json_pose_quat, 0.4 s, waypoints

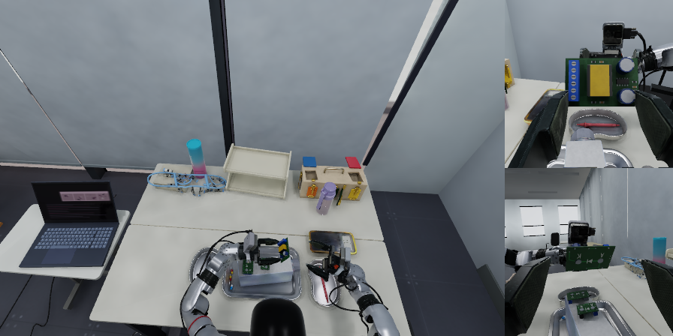R 297 -123 244, 23 89 39, 97 -21 -8, 81. L 311 -17 227, 4 -99 11, -100 -4 7, 58. Camera -75 47 1052, 68 3 -73, 5 -100 0
{"right": {"position": [0.297, -0.123, 0.244], "rotation": [0.541, -0.452, -0.320, -0.633], "gripper": 0.081}, "left": {"position": [0.311, -0.017, 0.227], "rotation": [0.534, 0.500, -0.444, 0.518], "gripper": 0.058}}

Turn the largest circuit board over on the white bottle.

{"right": {"position": [0.302, -0.063, 0.273], "rotation": [0.619, -0.333, -0.317, -0.636]}, "left": {"position": [0.307, -0.011, 0.275], "rotation": [0.642, 0.326, -0.327, 0.612], "gripper": 0.046}}
